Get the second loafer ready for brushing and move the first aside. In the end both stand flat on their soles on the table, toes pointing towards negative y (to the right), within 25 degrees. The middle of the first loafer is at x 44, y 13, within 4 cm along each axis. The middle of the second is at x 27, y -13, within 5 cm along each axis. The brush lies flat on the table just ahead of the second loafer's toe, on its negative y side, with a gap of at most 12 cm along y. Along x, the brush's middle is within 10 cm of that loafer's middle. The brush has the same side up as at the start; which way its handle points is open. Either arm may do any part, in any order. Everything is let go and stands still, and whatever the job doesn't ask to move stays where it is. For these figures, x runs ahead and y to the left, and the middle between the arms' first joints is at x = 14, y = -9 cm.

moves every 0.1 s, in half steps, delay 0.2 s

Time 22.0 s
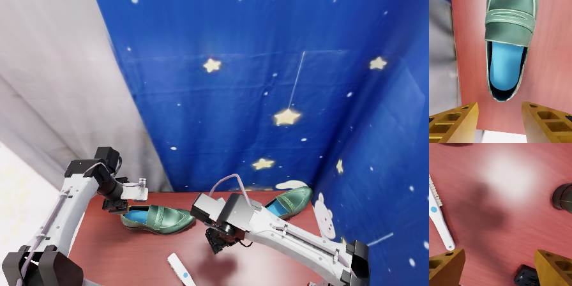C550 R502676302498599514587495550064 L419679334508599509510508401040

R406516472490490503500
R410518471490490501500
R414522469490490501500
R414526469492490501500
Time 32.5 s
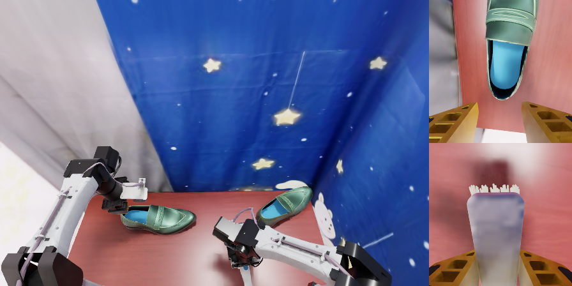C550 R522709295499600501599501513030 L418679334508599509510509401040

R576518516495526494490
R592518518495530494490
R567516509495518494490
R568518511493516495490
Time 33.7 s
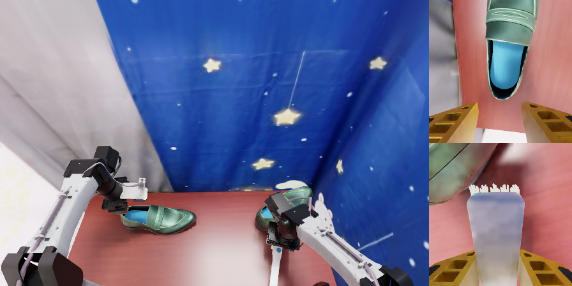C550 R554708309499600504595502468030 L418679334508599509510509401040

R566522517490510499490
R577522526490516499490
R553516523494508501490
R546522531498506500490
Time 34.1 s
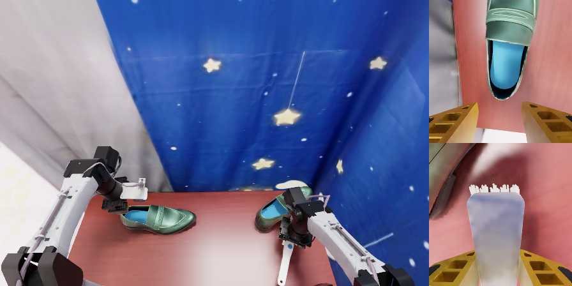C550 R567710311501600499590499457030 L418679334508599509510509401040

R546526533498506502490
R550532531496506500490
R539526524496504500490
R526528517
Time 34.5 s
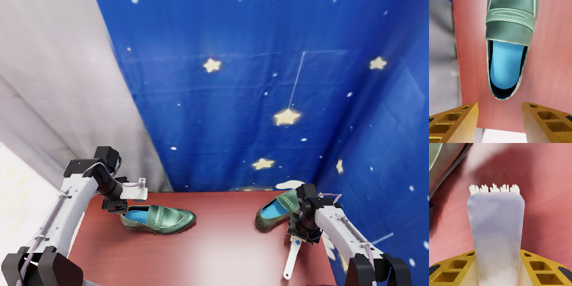C550 R573713315500600500588499452030 L418679334508599509510509401040

R518532514
R515534508
R512534501
R511534493494500503490
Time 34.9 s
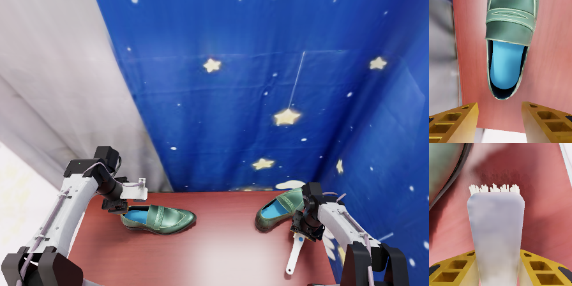C550 R576716319501600502588500452030 L418679334508599509510509401040

R509536489492500503490
R504540483490500501490
R502544480488498501490
R502540478488498503490
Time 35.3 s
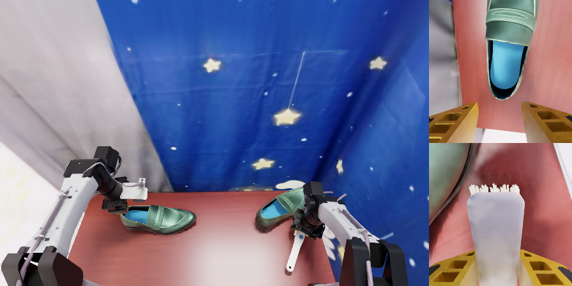C550 R577717320501600504587501451031 L418679334508599509510509401040

R502534480488498503490
R502530480490498501490
R502528482490500501490
R502526480490500503490
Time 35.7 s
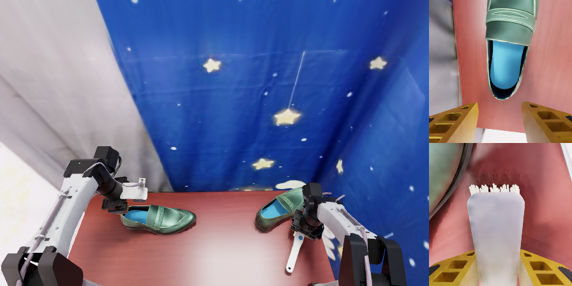C550 R577719320501600503588501452031 L418679334508599509510509401040

R502526480490500503490
R502520484492500501490
R499512492
R500504498
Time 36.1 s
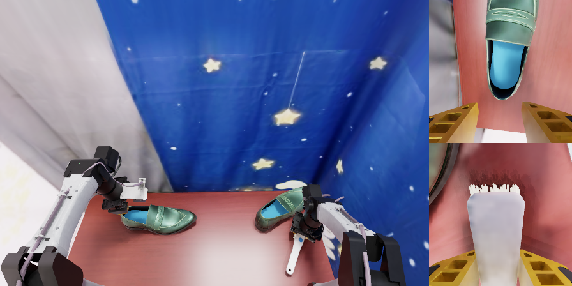C550 R577721318500600499587499452031 L418679334508599509510509401040

hold
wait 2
R500502498500500502524
R500500498500500502524
R500500500500500500520
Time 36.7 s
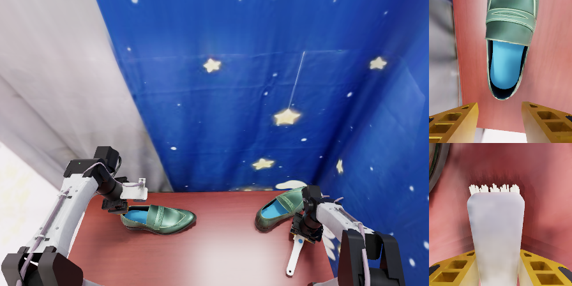C550 R577722318500600499588499452034 L418679334508599509510509401040

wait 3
R498488500
R498478500
R498462504
R499448512
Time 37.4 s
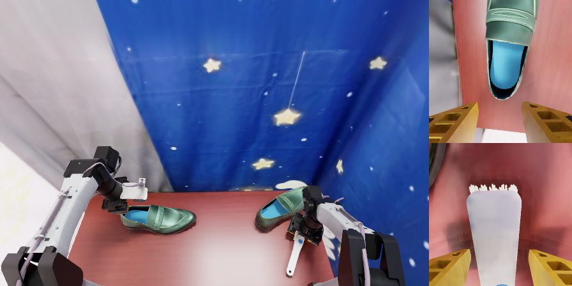C550 R577722317500600497588499452053 L418679334508599509510509401040

R501436526512486501500
R501434530514474500500
R499440528514460500500
R499444526512452501500
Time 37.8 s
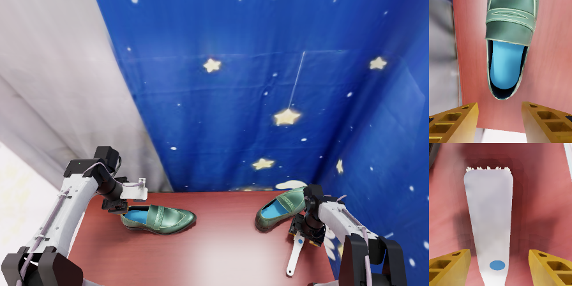C550 R577716315500600495590498456053 L418679334508599509510509401040

R497446525512446503500
R497448525512442503500
R495450525512442503500
R493452525512442503500
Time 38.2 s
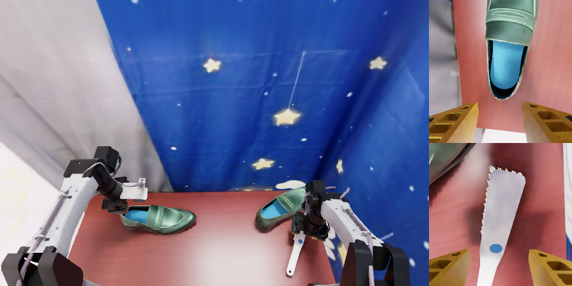C550 R577711316499600496598500478053 L418679334508599509510509401040

R493452525513442505500
R490452523513440505500
R488452523513440505500
R488454523513440505500
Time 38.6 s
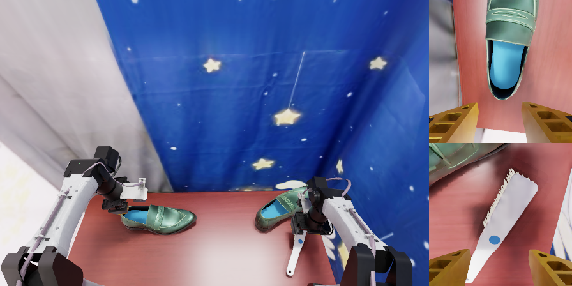C550 R577707317498600496600502508053 L418679334508599509510509401040

R487454526513440505500
R484456524513440505500
R482458524513440505500
R480458522511438505500
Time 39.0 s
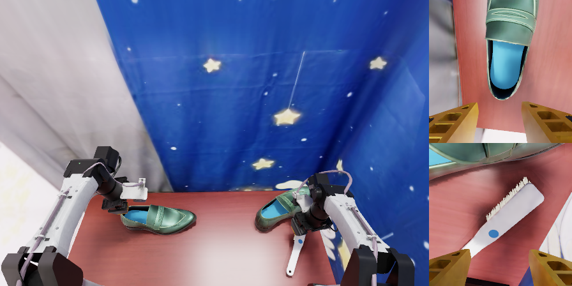C550 R576703318497600496595504532053 L418679334508599509510509401040

R478460524511438505500
R478462524509438505500
R476466523507440505495
R476470523505440508495
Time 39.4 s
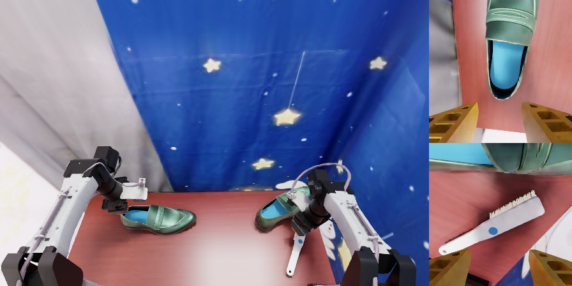C550 R574699319496600497582505557053 L418679334508599509510509401040

R474472523505440508500
R474474523505440508500
R472474523505440506500
R472476521505440506500
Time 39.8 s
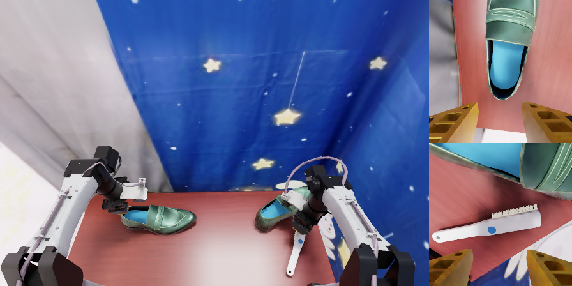C550 R572697321495600495563507578049 L418679334508599509510509401040

R470476523505440506495
R470476521503440506495
R470478523503440506500
R470480523503440506500
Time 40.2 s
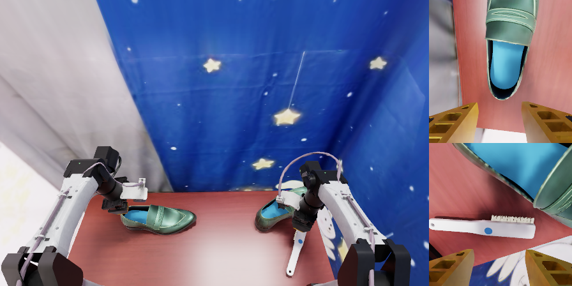C550 R569695323495600493538509592045 L418679334508599509510509401040

R470480523503440506500
R468482522503440506500
R468482522503440506495
R466484522503442506495
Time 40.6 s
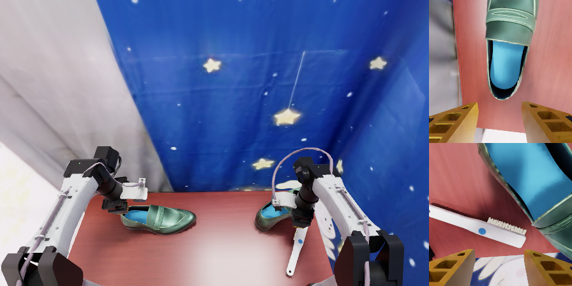C550 R566694326495599490511510599045 L418679334508599509510509401040

R466486524501442506500
R466486524500444504500
R474486519502458504500
R476486517502466504500
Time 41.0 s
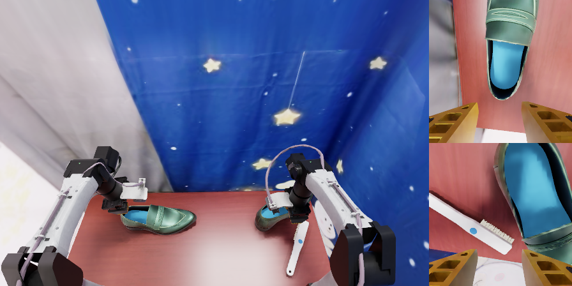C550 R561694328496599487483512598040 L419679334508599509510509401040

R480486516502474502500
R476488519502476502500
R476488517502478502500
R478488516502478502500
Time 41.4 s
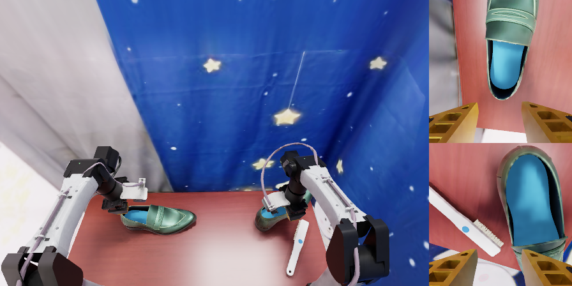C550 R559693330496599487470512595040 L419679334508599509510509401040

R481488512502482500500
R485488510502488500500
R489488507502492500500
R493488509502494500500
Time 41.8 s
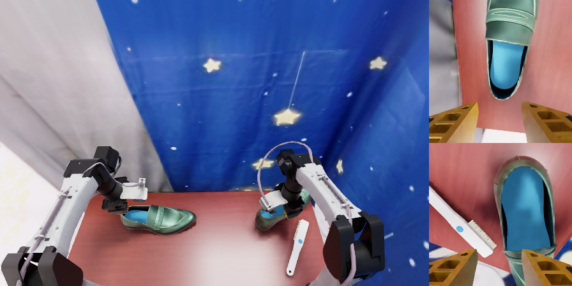C550 R557693331497599486463512592040 L419679334508599509510509401040

R493488507
R493488507
R493490507
R496496504
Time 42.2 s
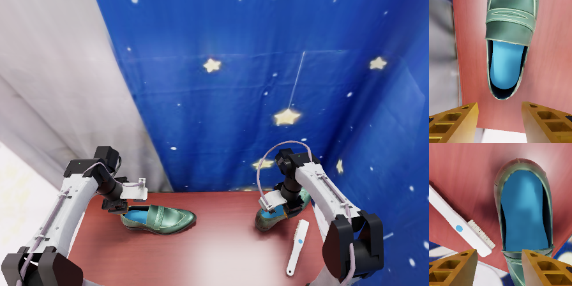C550 R556692331497599487461511591040 L419679334508599509510509401040

hold
hold
hold
hold
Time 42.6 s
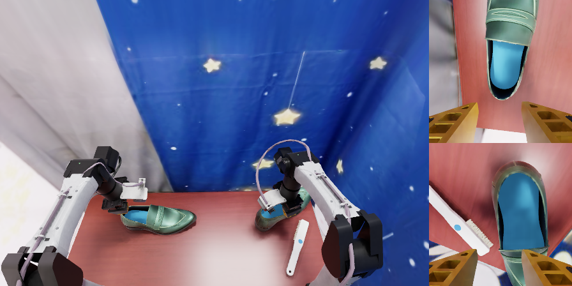C550 R556692332497599487460511591040 L419679334508599509510509401040

R503528492
R504554483500498500500
R506556477
R505552471
R504548479
R504548477
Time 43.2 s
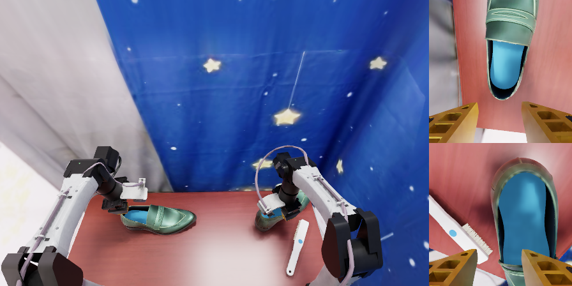C550 R556700331497599487459511591040 L419679334508599509510509401040

R502542480
R502534482
R502530482
R502528482
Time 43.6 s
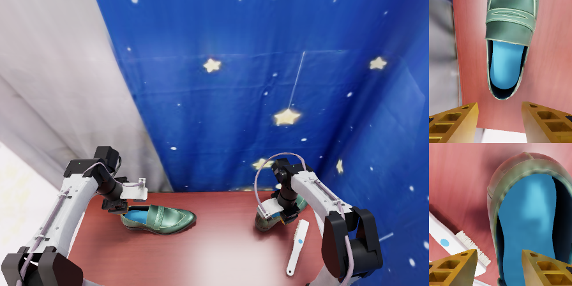C550 R556706330497599488459510591040 L419679334508599509510509401040

R502528482
R502530482
R502530482
R502528482
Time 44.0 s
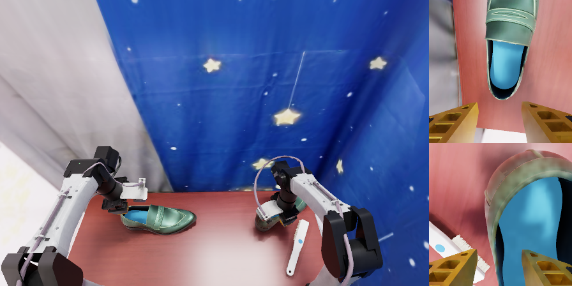C550 R556709330497599488459510591040 L419679334508599509510509401040

R502524482
R502520482
R502516484
R502516484
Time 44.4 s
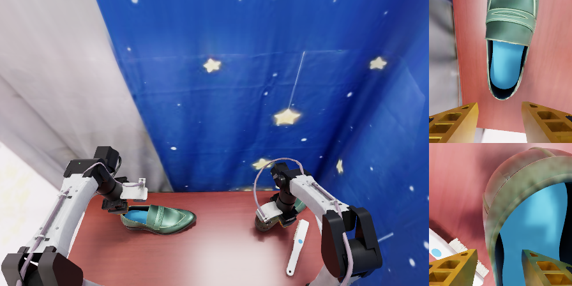C550 R556710330497599488459510591040 L419679334508599509510509401040

R502516486
R503512488
R501506494
R502502496
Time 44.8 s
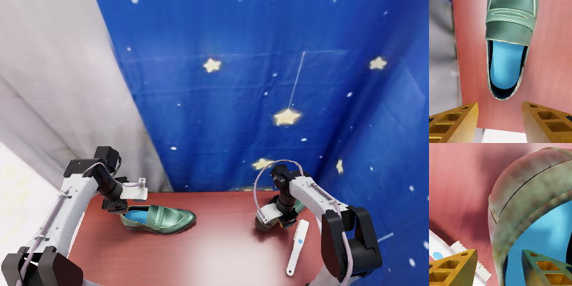C550 R556712328498599486459511590040 L419679334508599509510509401040

hold
hold
hold
hold
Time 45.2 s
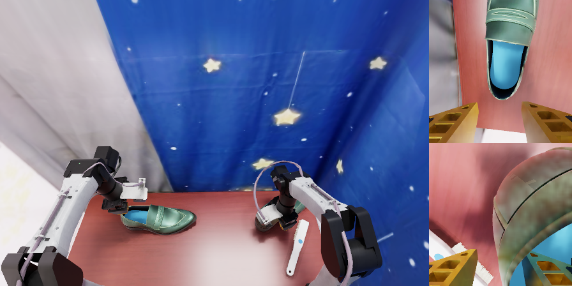C550 R556712327498599486459512590040 L419679334508599509510509401040

R500500500502500500460
R500500500502500500460
R500498500500500500486
R502498498500500500495
R502498500500500500495
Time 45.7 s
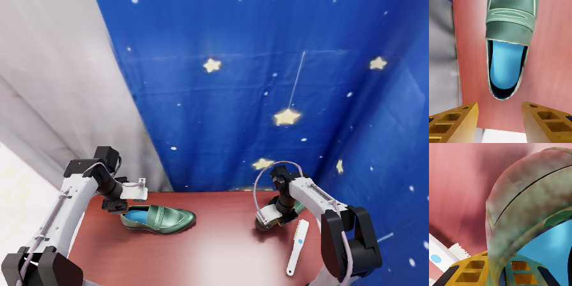C550 R556713328497599487458511590005 L419679334508599509510509401040

R500498500
R500478500
R500458500
R492432497
R479408510510500503496
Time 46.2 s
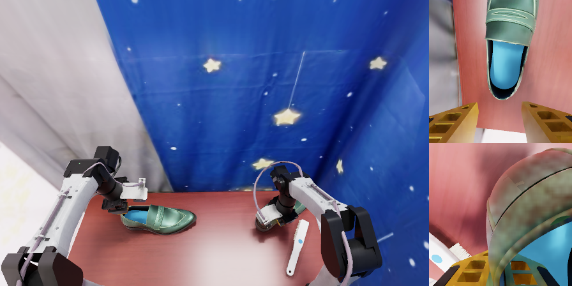C550 R557711324499598481459517589005 L419679334508599509510509401040

R477418527519500504496
R480438536523500506496
R487460532519502504496
R490468523515502504496
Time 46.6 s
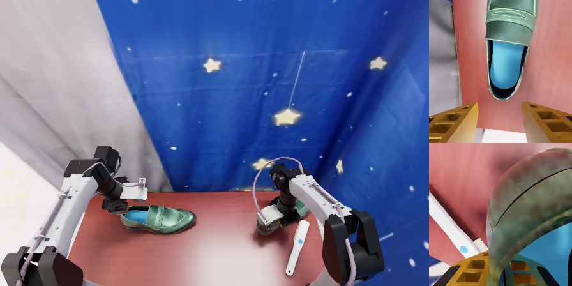C550 R555704324499598481458517589005 L419679334508599509510509401040

R490468523515500504496
R490468523515500504496
R492472521512500503496
R494480515508500503496
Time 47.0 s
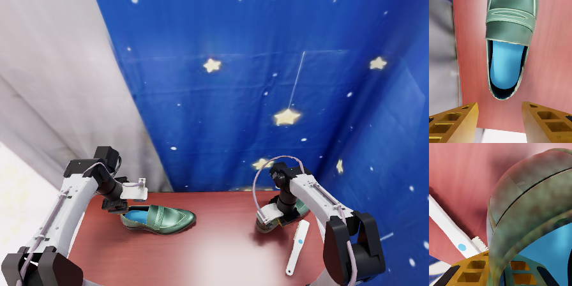C550 R555703325499599483459515590005 L419679334508599509510509401040

R497492506
hold
hold
hold
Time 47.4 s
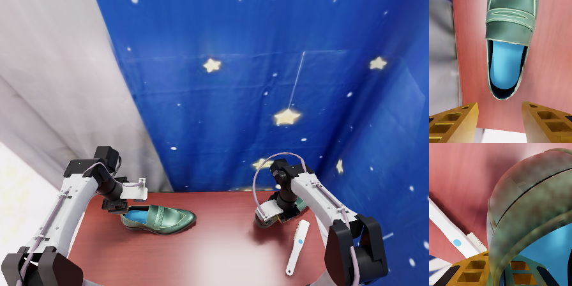C550 R554700326497599487459511590005 L419679334508599509510509401040

R481500488500502500496
R461502474500506500496
R441504460500510500496
R434510447498516500496
R439518442494520499496
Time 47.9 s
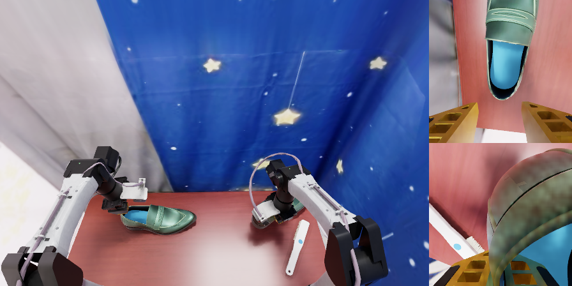C550 R548699325497599489458509590005 L419679334508599509510509401040

R441522442494524499496
R441522442494526497496
R441522442494528497496
R439522442494528497496
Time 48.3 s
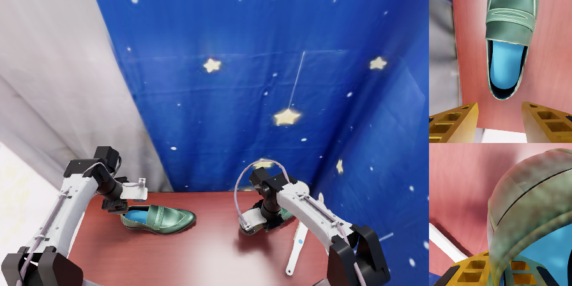C550 R536699317496599489464508593005 L419679334508599509510509401040

R441522442494530497496
R443522442494530497496
R443522442494532497496
R443522442493532495496
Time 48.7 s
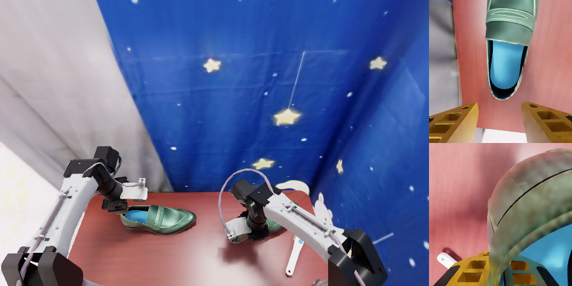C550 R523699309494599490472508596005 L419679334508599509510509401040

R446524443493532495496
R444524448495532492496
R440526450495532492496
R441526454495530492496
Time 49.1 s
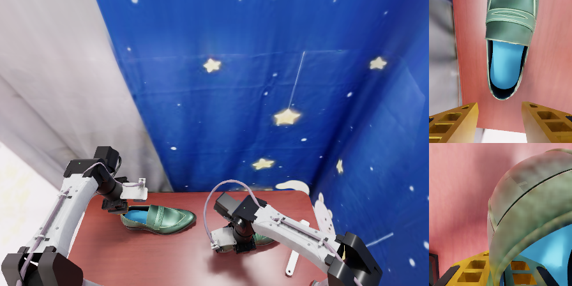C550 R512699299492599491483508598005 L419679334508599509510509401040

R433526461495530494496
R429524461497528494496
R429526461497526494496
R438534464497524494496
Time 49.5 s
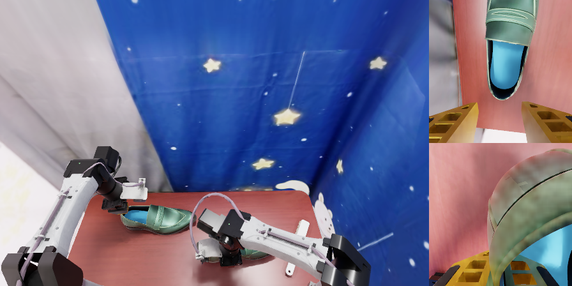C550 R501701291492599490493509599005 L419679334508599509510509401040

R451538473499522494496
R462538480499518494496
R472534487499514494496
R479536494499510494496
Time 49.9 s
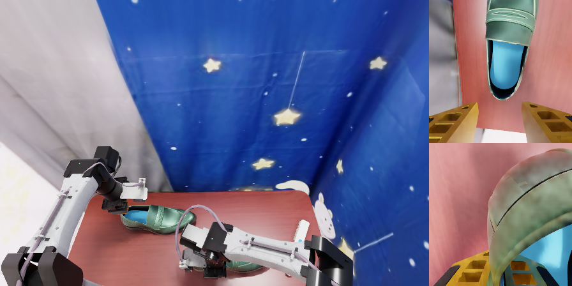C550 R492704284491599490501510599005 L419679334508599509510509401040

R486538500501506494496
R490540501501504494496
R494540501501502494496
R498538500501502494496
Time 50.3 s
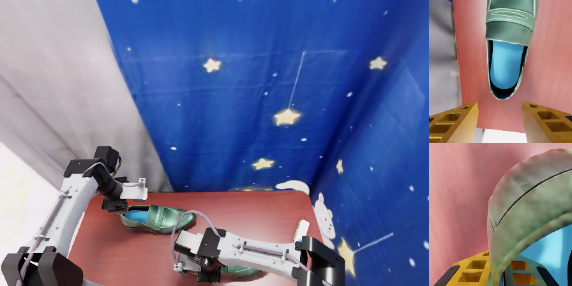C550 R489706283490599490504510599005 L419679334508599509510509401040

R504542500501502492496
R508546501499502490496
R512550501499500488496
R516548500499500488496
